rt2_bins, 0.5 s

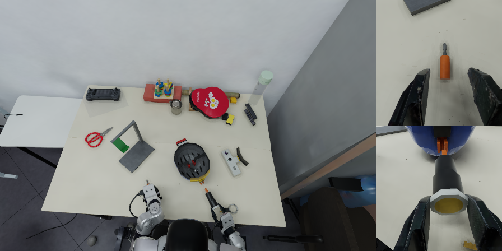R 181 -121 58, 82 50 -29, 52 -86 -1, 36. L 242 202 48, 71 36 -61, 44 -90 -2, 41. Camera 46 19 1061, 49 2 -87, 7 -100 2

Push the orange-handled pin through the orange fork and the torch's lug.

0 128 128 128 128 128 128 180 124 131 125 126 127 136 132
